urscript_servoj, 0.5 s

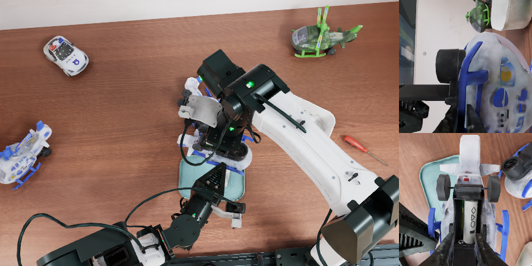R joints 33 103 99 -79 -12 -33, 278 -20 204, -2 22 -97, 92 -37 -10, 16. L joints -66 94 10 79 -32 88, 219 -28 152, 82 -56 -7, -5 5 -100, 6. Camera 54 33 900, 32 -2 -95, -6 -100 0
servoj([0.5768, 1.7969, 1.7277, -1.3794, -0.2031, -0.5798]) # right
rq_move(212) # right
servoj([-1.1566, 1.6427, 0.1811, 1.3849, -0.5592, 1.5438]) # left
rq_move(240) # left

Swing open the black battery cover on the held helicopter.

servoj([0.5142, 1.7113, 1.6743, -1.4305, -0.1815, -0.6685]) # right
rq_move(213) # right
servoj([-1.1603, 1.6480, 0.1817, 1.3912, -0.5796, 1.5434]) # left
rq_move(255) # left
